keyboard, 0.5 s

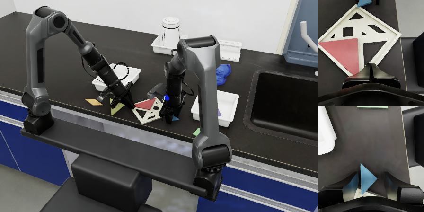R 54 716 829, 0 100 -1, -59 -1 -81, 46. L -114 705 889, 54 82 -18, -38 4 -92, 0. Camera 730, 0 62 78, 100 0 0

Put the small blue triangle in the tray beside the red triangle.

R> a5 s12
